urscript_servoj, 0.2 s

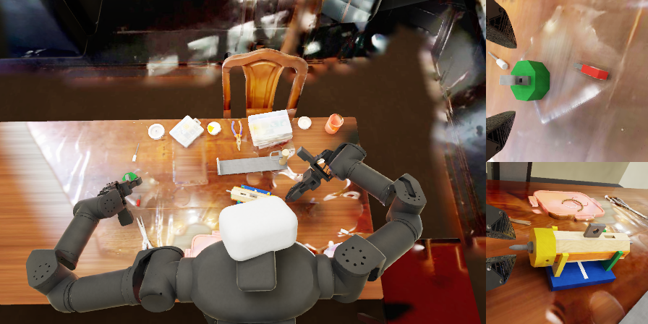R joints -62 -56 87 -92 -54 42 64, 293 -167 85, -43 65 -62, 69 -20 -69, 19. L joints 36 76 13 -100 -82 -28 -27, 392 531 61, 48 14 -86, -28 96 -1, 80. Camera 28 25 1325, 33 0 -94, -2 -100 0
servoj([-1.0746, -0.9845, 1.5222, -1.6017, -0.9507, 0.7351, 1.1190]) # right
rq_move(202) # right
servoj([0.6277, 1.3279, 0.2203, -1.7528, -1.4268, -0.4866, -0.4651]) # left
rq_move(34) # left

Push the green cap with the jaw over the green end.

rq_move(199) # right
servoj([0.3429, 1.3220, -0.0832, -1.6567, -1.4602, -0.4729, -0.4332]) # left
rq_move(31) # left
